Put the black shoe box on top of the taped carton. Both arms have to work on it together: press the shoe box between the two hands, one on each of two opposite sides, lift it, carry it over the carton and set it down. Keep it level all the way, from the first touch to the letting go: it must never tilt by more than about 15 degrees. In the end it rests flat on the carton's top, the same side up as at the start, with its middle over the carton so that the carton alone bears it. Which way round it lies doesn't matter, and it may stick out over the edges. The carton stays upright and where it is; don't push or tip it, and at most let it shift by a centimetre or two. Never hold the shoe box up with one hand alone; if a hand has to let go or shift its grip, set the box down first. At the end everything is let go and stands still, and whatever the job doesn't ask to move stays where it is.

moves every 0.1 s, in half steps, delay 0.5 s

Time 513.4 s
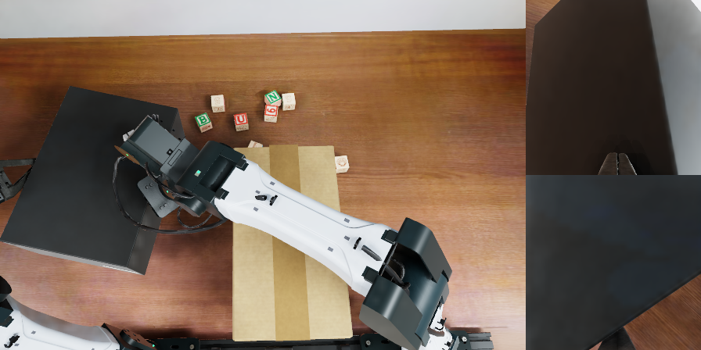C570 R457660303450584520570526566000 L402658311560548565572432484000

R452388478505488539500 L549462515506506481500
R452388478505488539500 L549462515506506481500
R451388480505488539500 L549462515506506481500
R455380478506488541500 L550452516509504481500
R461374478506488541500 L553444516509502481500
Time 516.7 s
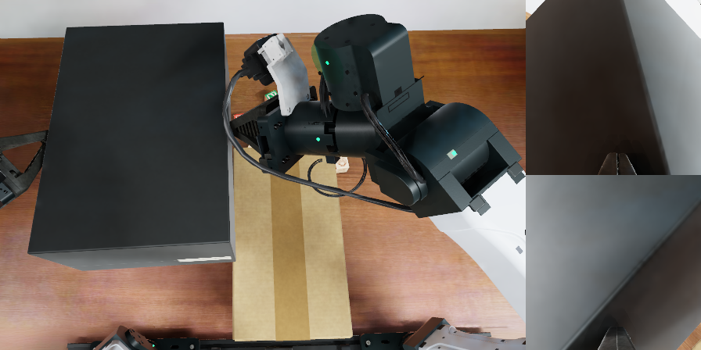C570 R493606303418552525553550569000 L439606298551538577567426492000

R535448413507462528500 L636458448493544469500
R514450419506462527500 L614462452496540472500
R513454420508464526500 L612468450497540473500
R516460420507466525500 L618472450502544477500
R528472415507472522500 L631486448498550479500
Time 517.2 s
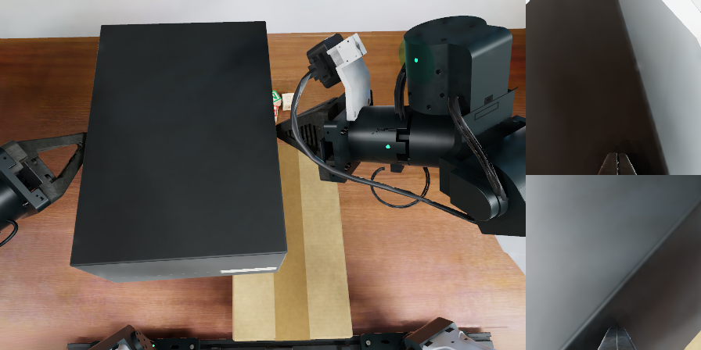C570 R508601299416548526551552569000 L454601294555538574565425490000

R528472415511474524500 L630494445498550479500
R502464426511468526500 L605486449499546480500
R495474434513470525500 L597496450498546479500
R496488439514474523500 L598504454502548480500
R490488442511474524500 L594502453500548482500
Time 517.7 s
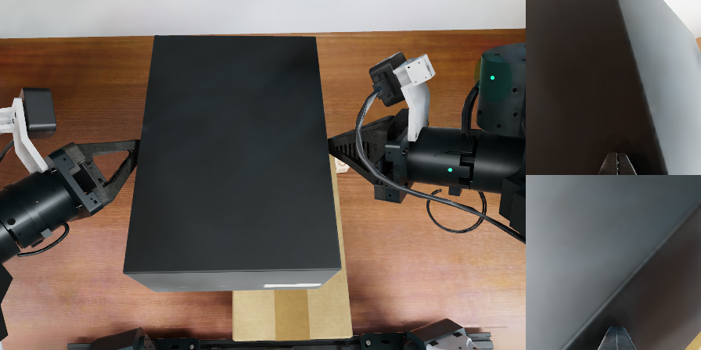C570 R523603295418549531556552564000 L469603292562541567563423489000

R472490448513470525500 L574504451500542482500
R458492454511464526500 L559502453503538481500
R453488457510462528500 L554494455505538480500
R456482463508466526500 L552488458503536481500
R457478467506468527500 L550486462502534483500
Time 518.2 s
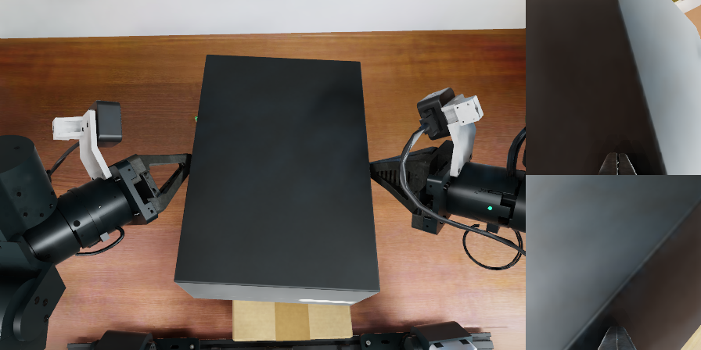C570 R535609290424552540564549559000 L481611291568543560561422485000

R457480467503470524500 L549488464499534483500
R459478471503470524500 L546488467499532483500
R460480472503472524500 L546490467498532485500
R462484474501472523500 L545494468498532485500
R462488474500474521500 L544498469495532485500
